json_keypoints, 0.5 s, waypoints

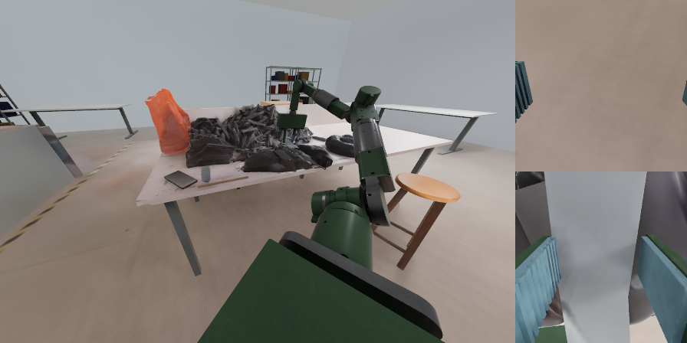R 438 -833 120, 4 4 -100, -72 -69 -6, 45. L 642 403 -417, 75 2 -67, 2 -100 -1, 86. Base. Head -55 30. Camera 111 -42 391, 49 -71 -50, -82 -57 0
{"right": {"points": [432.7, -838.0, 239.4, 460.9, -810.8, 121.4, 414.3, -855.3, 117.7]}, "left": {"points": [552.1, 400.2, -337.6, 642.4, 349.8, -418.3, 640.7, 455.8, -416.7]}, "base": [0.0, 0.0, 0.000], "head": [-0.957, 0.524]}

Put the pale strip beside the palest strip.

{"right": {"points": [547.6, -676.4, 227.9, 566.8, -653.6, 108.6, 532.8, -694.5, 107.2]}, "left": {"points": [552.1, 400.0, -337.5, 642.3, 349.7, -418.3, 640.8, 455.6, -416.6]}, "base": [0.0, 0.0, 0.001], "head": [-0.956, 0.523]}
